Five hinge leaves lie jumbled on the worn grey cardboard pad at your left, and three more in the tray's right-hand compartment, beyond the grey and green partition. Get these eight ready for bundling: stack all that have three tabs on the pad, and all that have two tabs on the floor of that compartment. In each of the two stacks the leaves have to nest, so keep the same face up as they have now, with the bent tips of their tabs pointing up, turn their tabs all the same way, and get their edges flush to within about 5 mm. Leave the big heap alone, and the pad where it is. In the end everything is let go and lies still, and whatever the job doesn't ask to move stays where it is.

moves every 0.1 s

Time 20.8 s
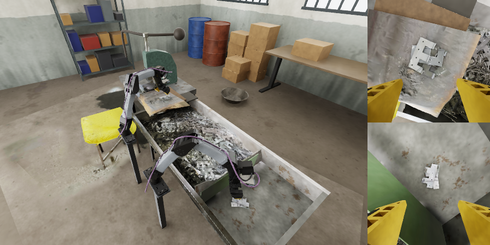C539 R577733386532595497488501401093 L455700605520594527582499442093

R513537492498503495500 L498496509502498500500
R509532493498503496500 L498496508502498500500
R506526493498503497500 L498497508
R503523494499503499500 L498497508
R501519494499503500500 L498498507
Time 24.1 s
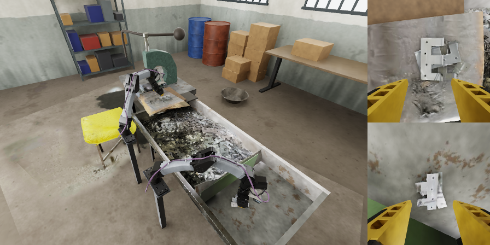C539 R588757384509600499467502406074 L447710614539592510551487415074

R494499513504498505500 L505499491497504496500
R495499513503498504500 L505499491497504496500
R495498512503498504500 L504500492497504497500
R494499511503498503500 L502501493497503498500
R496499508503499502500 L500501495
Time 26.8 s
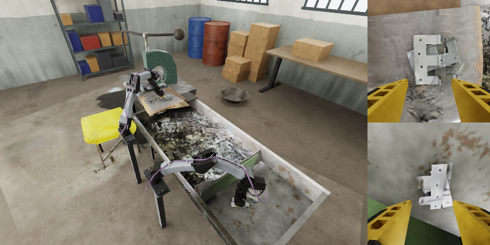C539 R584762387501600503468503405074 L449714613542591502546481414074

R495512502501500503500 L499512499498499502500
R498505502 L499509499
R499503502 L499508500499500502500
R499503502 L499507500
R498503501 L499505501
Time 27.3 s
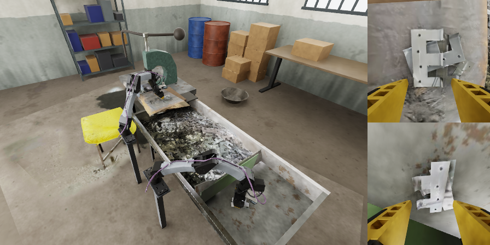C539 R584764388500600503467503405074 L448717612541591500547479414074

R499503502 L500502502
R499503502
R498503502
R498503502
R498503502
R498503501
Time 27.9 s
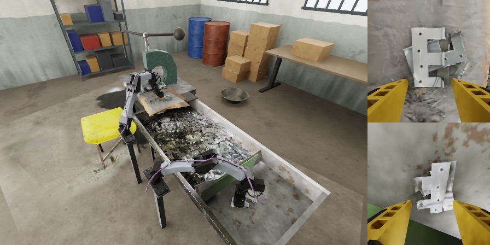C539 R584764388500600503467503406074 L448717612540592500547480414074

R497503501
R497503501
R497503501
hold
hold
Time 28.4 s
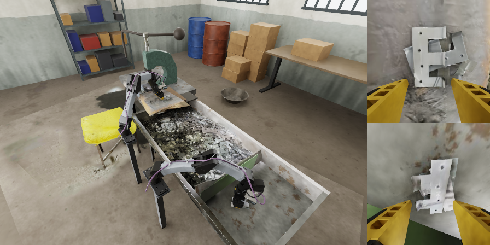C539 R583765388499600504467503406074 L448718612539592500547480414074

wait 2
R501499500500500501495 L500499500500499500495
R500499500500500501495 L500499500500499500495
R501499500500500501490 L500499500500500500490
R500498500500500500490 L500499500500500499490
R500498500500500501490 L500499500500500500490
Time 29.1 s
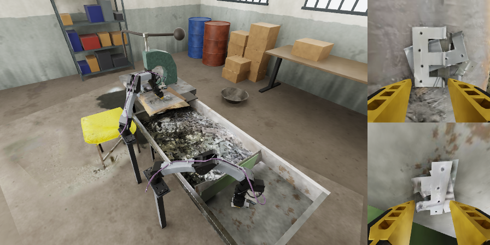C539 R584765388500600504467503406061 L448718612539592500548480414061

R499498500500500501490 L500499500500500500490
R499498500500500501490 L501499500500500500490
R498499500500500501490 L500499500500500499490
R498499500500500501490 L500499501500500499490
R499499500500500500495 L501499500500500499495
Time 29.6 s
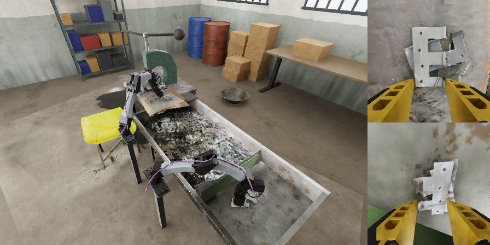C539 R584765388499600504467503406051 L448718612539592500548480414051

R499499500500500500495 L501499499500500499495
R499499500500500500495 L501499500500500499495
R500499500500500500505 L501499500500500499505
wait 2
R506481499500500496500 L501482499504500497500
R513463499499500492500 L501464499507500495500
R515446492498502490500 L496447497509497496500
R516429485497504488500 L491429495512493496500
R509442457495513491500 L473433491512479500500
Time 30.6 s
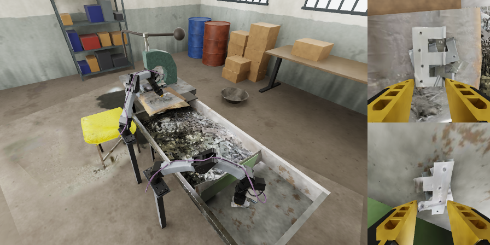C539 R584759387501600503466503406051 L448709612541591506550483415051

R500462431493522495500 L454447487511465506500
R492483416492527498500 L444476486507458509500
R485496411491529501500 L444497495507455510500
R485503426490524502500 L453508504507460509500
R489508442491519502500 L459509507509464507500
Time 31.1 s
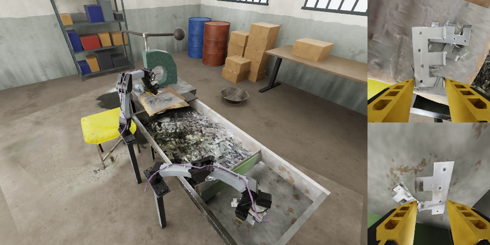C539 R581753360504600497439500421051 L432706604525595521582491444051

R491510460492514503500 L468506510510472505500
R493509467493511502500 L473505511511478504500
R494508473494508502500 L481503513510485503500
R496508478494506501500 L487504512509490503500
R497507480494504500500 L490500511508494502500
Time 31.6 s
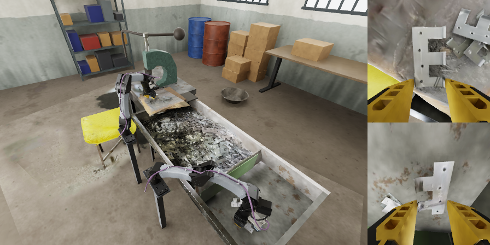C539 R580757354501600494431497427051 L426713604516595526592495461051

R497507483495503500500 L491499510507495502500
R499506485495502500500 L492497508506496502500
R499506485495502500500 L491496507506497502500
R499506485495502500500 L491496506505497503500
R499505485495502500500 L491497506505497503500
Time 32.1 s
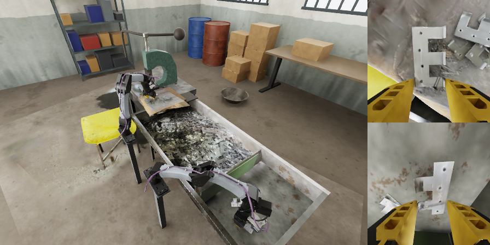C539 R579757353501600494431496428051 L426714605516595528592495462051

R499505485495502500500 L491496506505497503500
R500504486496502499500 L491496505505497503500
R502502490497501499500 L492496505504498502500
R503500494 L494494504504498501500
R503500499 L497492503503499500500
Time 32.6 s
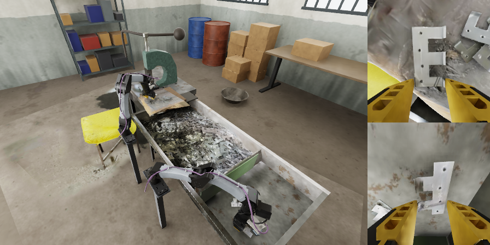C539 R578759350499600491430493429051 L424714606513594531593499464051

R504498500 L499493501
R504496501 L501494500
R504496501 L501497499
R503497501
R502497500
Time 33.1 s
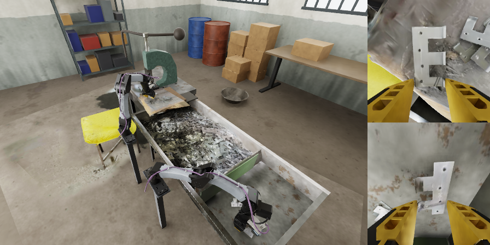C539 R579759349501599490430493429051 L424713606513594532593499464051

hold
R499500502
R499500502
R499500501
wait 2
R498501502
R498501502
R498501501
R498501501
R498501501
R496507502501500502500 L500506499
R494512503501500503500 L500512499497500499500
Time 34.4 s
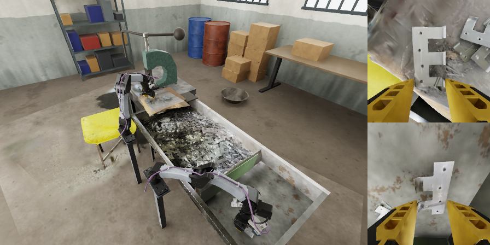C539 R579758349501599490430494429051 L424713606513594532593499464051

R492516504502500504500 L500516500496500499500
R491519504502500505500 L500518501496500498500
R491518503502500505500 L500520501496500498500
R492515503502500504500 L500522501495500498500
R495508502501500503500 L501520502496500499500
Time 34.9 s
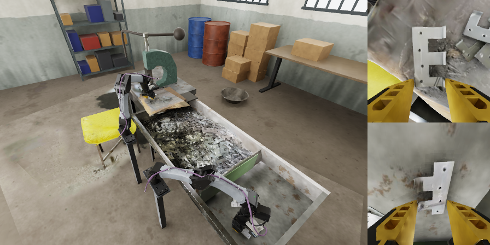C539 R577764350497600492430492429051 L423715606514594531594498465051

R498502501 L502519502496500499500
R498501501 L502520502496500499500
R497501500 L501520501495500499500
R497501501 L501519501495500499500
R497501501 L501519501495500500500
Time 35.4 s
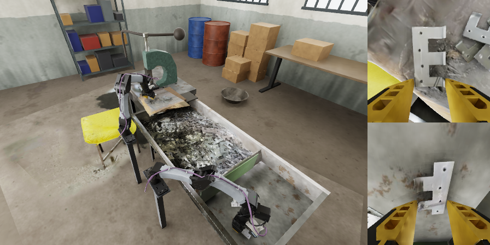C539 R577764350497600492430492429051 L423715606514594531594498465051

R497501501 L501519501495500500500
R497501501 L501516501496500500500
R497501501 L501509501
R498501501 L501502501
R498501500
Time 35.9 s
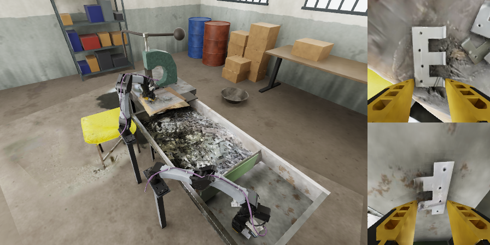C539 R577764350496600492430492429051 L423719606514595528594496465051

R498501500
hold
hold
R500501500500500500514 L499501499500500500514
R500501500500500500512 L500501499500501500511
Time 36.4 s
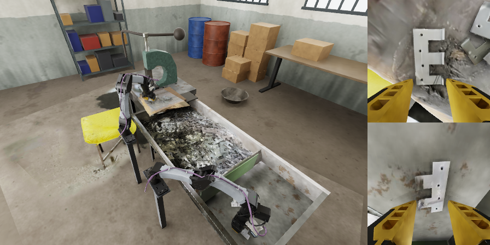C539 R577764350496600492430491429059 L424719606514595528594496465059

R500501500500500500507 L499501499500501500507
hold
hold
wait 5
R506482497498500497500 L500484500504500499500
R512463494497500493500 L501468501508500497500
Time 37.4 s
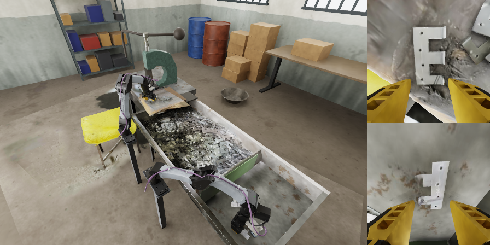C539 R577764350496600492430491429063 L423720606515595528594496465063

R518448503497493488500 L506455502511502496500
R523433513497486484500 L512443503512504495500
R528431536498471480511 L535454507508511494510
R539434555499458474511 L557468512504517494510
R540452566500453474506 L575480512501522493506
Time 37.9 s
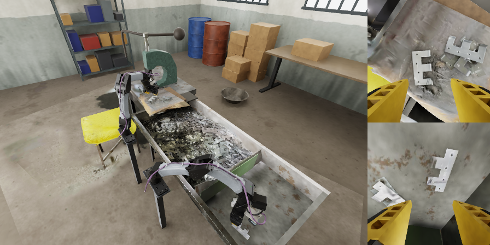C539 R575754361503600493449495414073 L433705611524590537590494456072

R539470566502453475500 L581494509498524494500
R535482554501459478500 L572499504497522494500
R531484542501465479500 L564495504498519494500
R530483531501473480500 L554493503499516494500
R530479525501478480500 L548494502500513495500
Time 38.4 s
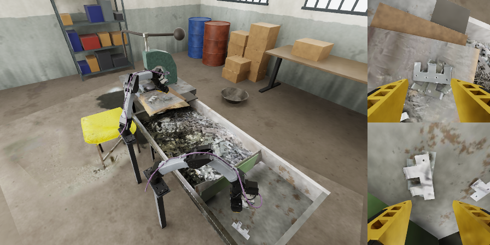C539 R577759379511599500488501401073 L456705616538587530577488437072

R530480517501485482500 L536501498499510496500
R527483512501490485500 L529506496498508497500
R525483508501493486500 L519507495499506498500
R521486507502495488500 L515505497500504499500
R518486507502496490500 L513503498501504499500
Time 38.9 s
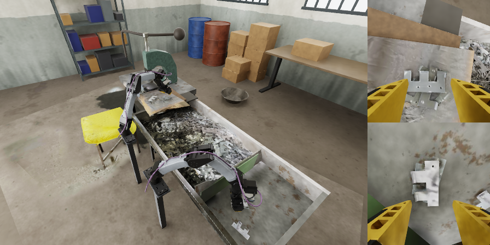C539 R579761382517598501498501400073 L463708616542587526572485432072

R517484508502496491500 L513504498501503499500
R517484508502497491500 L513504498501503499500
R517484508502497491500 L512504497500503499500
R516484507502497491500 L512505497500503499500
R516484507502497491500 L511505496500503499500
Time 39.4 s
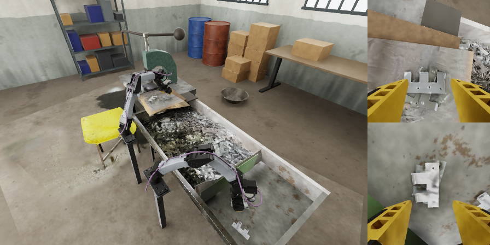C539 R580761382519598501498502400073 L464707617543586526572485432072

R514485507502497492500 L511505497
R512484506502497494500 L509505497
R509484503501498495500 L506504498
R507486500500499496500 L502501499
R505489498 L500499500
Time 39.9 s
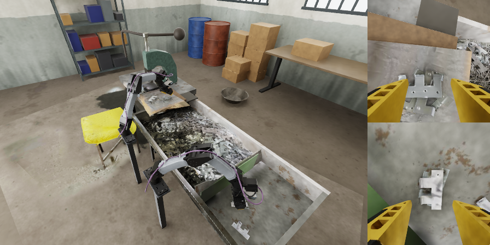C539 R583758384525597504501504400073 L467709616544586525570484430072

R502495498
hold
R498504499
R498504499
R498504499
R498504499
R498503499
R498503499
R498503499
R498503499
R498503499
R498503499
R498503500
R498503500
R498503500
R498503500
R496508500501501502500 L500503500499500501500
R494512500502501503500 L500508500
R491519501503500505500 L500514500498500502500
R488525502505500506500 L500520500497500503500
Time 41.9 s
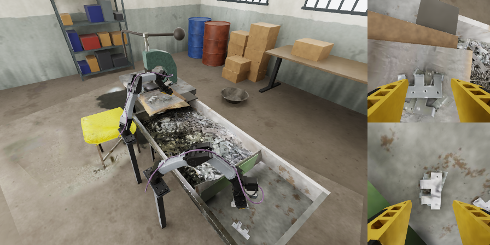C539 R584757384526597504502504400073 L466710615544586525570484430072

R487528503506500507500 L500521501496500503500
R487527503506500506500 L500524501496500503500
R489522502505500505500 L500522501496500503500
R492517502504500504500 L500518501497500503500
R492515503503500504500 L500515501498500502500
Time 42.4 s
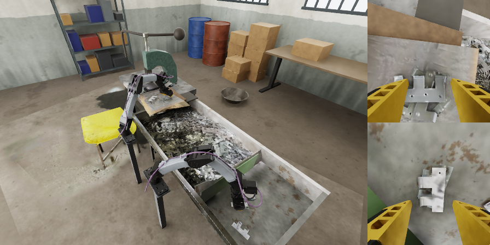C539 R582762384522597507501507400073 L466714615543588522570484431072

R492515502503500504500 L500513501
R493514502503500503500 L500512501
R493513502503500503500 L500512501
R494513502503500503500 L500512501
R493513502503500503500 L500511501
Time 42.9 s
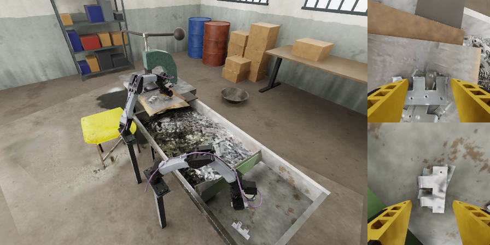C539 R581764384521597508501508400073 L466716615542588521570483431072

R494511501502500503500 L500508501
R496506500 L500503501
R498502500
hold
hold
R499500501500499500495 L500499500500500501495
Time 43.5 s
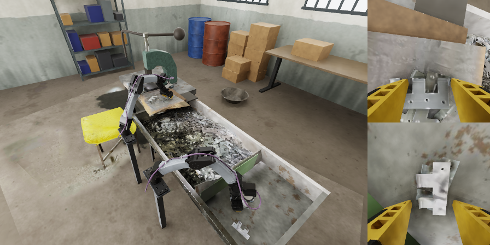C539 R580766384520598509501509400072 L466717615542589521570483431072

R499500501500499500495 L500499500500500501495
R499500501500499500490 L500499500500500501490
R499500501500500500490 L500499500500499501490
R499500500500500500490 L499499500500499501490
R499500500500500501490 L499498501500499500490
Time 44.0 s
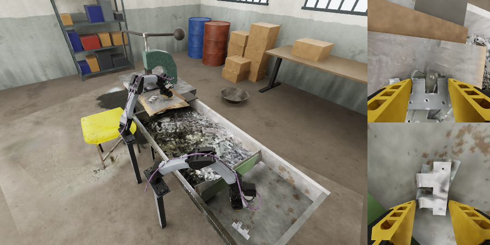C539 R580766385520598510501510400056 L467718615541589521570484431060

R500500500500500500490 L499498501500499500495
R500499500500500500490 L499498500500500500495
R500499500500500500490 L499498500500500500495
R500500500500500500495 L499498500500500500505
R500500500500500500495 L499498500
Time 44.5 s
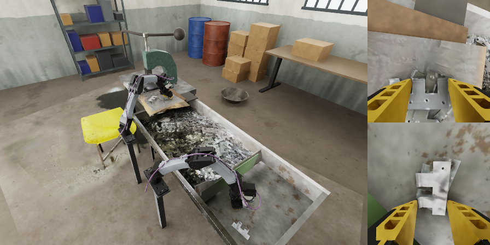C539 R580766385520598510501510400051 L467718615541589521570484431060

R500499500500500500495
R500499500500500500505
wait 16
R507482499499500496500 L501481500503500498500
R514463498499500492500 L501464500507500495500
R517446491498504490500 L497449500508502495500
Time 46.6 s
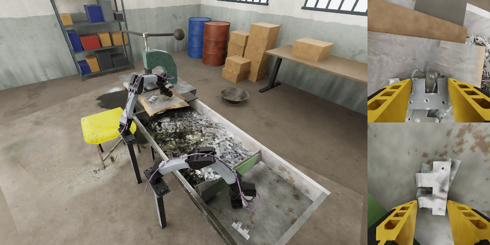C539 R580765385520598510501510400051 L466716615541589521570484430060

R519428485498508489500 L494435499510504494500
R513444461497523493500 L480446496509518497500
R505468440498538498500 L465466493507531500500
R500486429497546501500 L452490489503541502500
R495496428496548502500 L448506485501546503500
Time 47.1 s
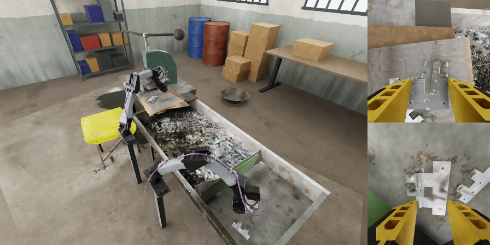C539 R581753369524597503471511405051 L455702617546587519550492414060

R496502440496542502500 L452511480501551499500
R497507451496536502500 L458517477500553497500
R499508463496529502500 L462521475498551494500
R501506468495524501500 L465519474498547492500
R503505476495518500500 L472514475499540490500
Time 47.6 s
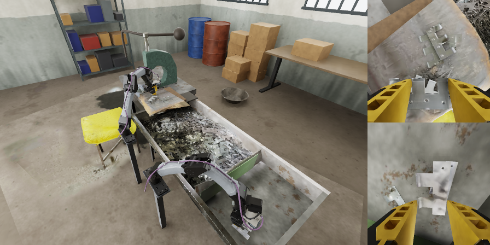C539 R578756354520598495439509422051 L435706615549587497497498400060

R503506480494513499500 L479511476500533489500
R504505484494509499500 L489509479497524490500
R505505487494507499500 L496509483495516492500
R505505488495505499500 L501511485492509494500
R506504488495505499500 L502511487490505495500
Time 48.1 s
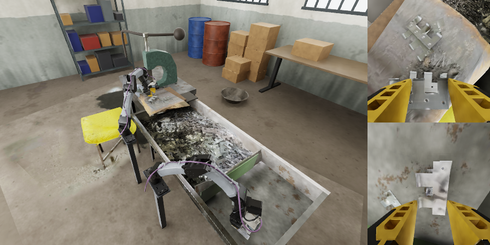C539 R577758353519598494434508425051 L430709612550585487471503404060

R506503488495504499500 L503509488490502495500
R507501488495504498500 L503509489491500496500
R507499488494504498500 L502507488491499496500
R508498488494504498500 L502507488491499496500
R508498489495504498500 L502507489491499496500
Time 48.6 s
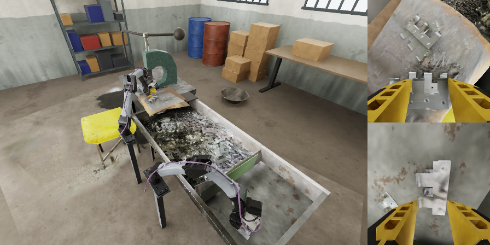C539 R577759352518598492433506426051 L430709612550585486469503405060

R508498491496503497500 L502507489491499496500
R506498494497501497500 L502507488491499496500
R504498497 L502507489491499496500
R502499499 L501507489491499497500
L501506491492499498500
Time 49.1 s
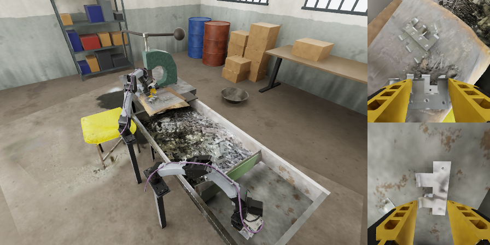C539 R579758350520597488431505427051 L430710610552584484469501405060

L500505493494499499500
R498500501 L500504496497499499500
R497501501 L500501498
R497501502
R497501502 L500497503
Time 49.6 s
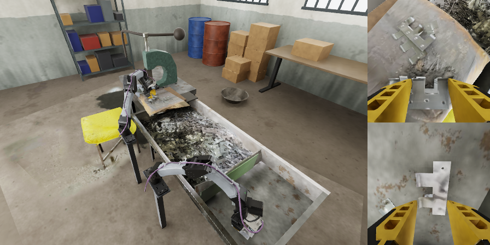C539 R579758350520597488431505427051 L431712608554582479470495405060

R497500501 L500497503
R498499501 L500497503
R500498501 L500497503
R500498501 L500497503
R500498501 L500497503
R500498501 L500497503
R501498501 L500497503
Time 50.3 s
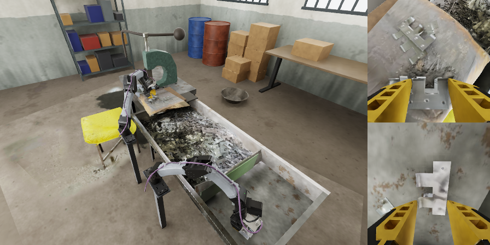C539 R578759350519597488431505428051 L431712608554582479470495405060

R501497500 L500497502
R502497500 L500497502
R501497500 L500497501
R501497500 L500497500
R501497500 L500497500
R499502501501500501500 L499496499504502500500
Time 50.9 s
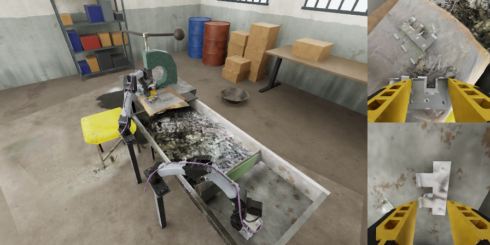C539 R578759350519597488431505428051 L431712609554582480470496405060

R497508501501500502500 L498496499508503500500
R496512501502500503500 L498503499508504501500
R495516502502500503500 L497509500509505502500
R494517502502501504500 L497515503507505503500
R493519502502500504500 L497519502505505503500
